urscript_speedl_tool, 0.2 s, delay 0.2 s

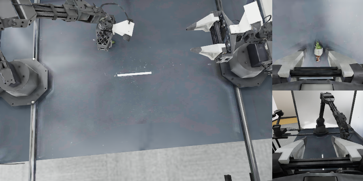R 162 578 303, -99 -4 -11, -11 1 99, 62. L -134 876 453, 3 100 2, -17 2 -98, 49. Camera 890, -1 97 24, 100 1 0

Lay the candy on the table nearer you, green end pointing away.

speedl(in_tool([0.000, 0.000, 0.000, 0.00, 0.00, 0.00]), a=5) # right
rq_move(0) # right
speedl(in_tool([0.034, -0.020, -0.058, 0.08, 0.11, -0.01]), a=5) # left
rq_move(77) # left
